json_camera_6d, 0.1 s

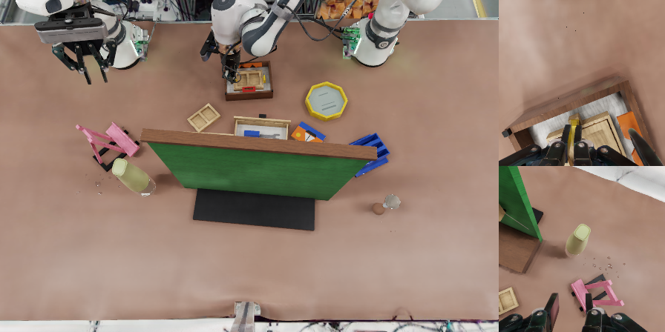R -380 -221 735, -7 66 75, -94 22 -28, 31. L -63 -351 1176, 2 35 94, 34 -88 33, 5. Camera 1042, -2 -34 -94
{"right": {"position": [-0.380, -0.221, 0.735], "rotation": [0.346, 0.722, -0.599, -0.936, 0.219, -0.277], "gripper": 0.031}, "left": {"position": [-0.063, -0.351, 1.176], "rotation": [-0.941, -0.312, 0.135, 0.339, -0.883, 0.325], "gripper": 0.005}}

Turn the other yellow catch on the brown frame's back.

{"right": {"position": [-0.380, -0.221, 0.735], "rotation": [0.346, 0.722, -0.599, -0.936, 0.219, -0.276], "gripper": 0.031}, "left": {"position": [-0.066, -0.347, 1.179], "rotation": [-0.822, -0.532, 0.203, 0.569, -0.777, 0.268], "gripper": 0.000}}
